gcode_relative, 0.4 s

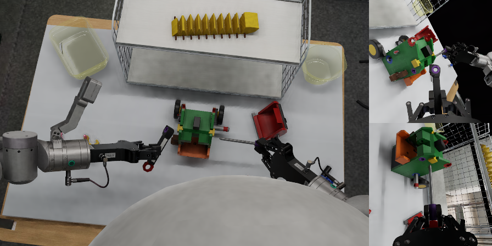R 366 -105 108, 62 70 -36, 52 -3 86, 12. L 323 123 152, 26 -88 -40, -41 -48 78, 11. Camera 96 34 1021, 32 4 -95, 11 -99 0

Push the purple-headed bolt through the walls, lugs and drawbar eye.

T1 G91 G1 X0.7 Y4.9 Z-8.2 A-0.3 B-3.0 C0.2 S0.0
T2 G91 G1 X-20.2 Y-36.9 Z-10.7 A-11.9 B7.0 C6.0 S0.0
